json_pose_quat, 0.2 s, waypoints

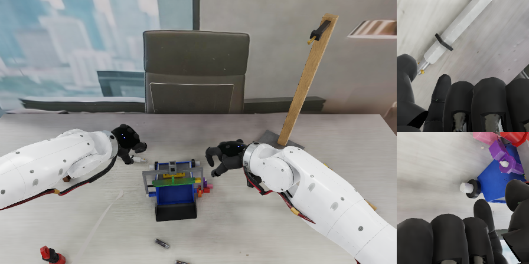R 510 -67 94, -21 65 -74, -98 -11 18, 23, tips -17 -131 191, -8 -160 191, -19 -117 104, -8 -115 99, 5 -116 88. L 590 191 55, -1 -6 -100, 96 -28 1, 29, tips -21 136 201, -14 168 193, -13 122 113, 1 121 103, 13 122 90. Camera 90 -16 695, 69 -1 -73, -2 -100 0
{"right": {"position": [0.510, -0.067, 0.094], "rotation": [0.175, -0.674, 0.643, 0.319], "gripper": 0.023, "thumb": [-0.017, -0.131, 0.191], "index": [-0.008, -0.160, 0.191], "middle": [-0.019, -0.117, 0.104], "ring": [-0.008, -0.115, 0.099], "little": [0.005, -0.116, 0.088]}, "left": {"position": [0.590, 0.191, 0.055], "rotation": [0.023, 0.801, 0.598, -0.022], "gripper": 0.029, "thumb": [-0.021, 0.136, 0.201], "index": [-0.014, 0.168, 0.193], "middle": [-0.013, 0.122, 0.113], "ring": [0.001, 0.121, 0.103], "little": [0.013, 0.122, 0.090]}}

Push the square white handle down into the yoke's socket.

{"right": {"gripper": 0.026, "thumb": [-0.016, -0.132, 0.191], "ring": [-0.009, -0.115, 0.098]}, "left": {"position": [0.591, 0.192, 0.050], "rotation": [0.023, 0.796, 0.605, -0.023], "gripper": 0.031, "thumb": [-0.020, 0.136, 0.200]}}
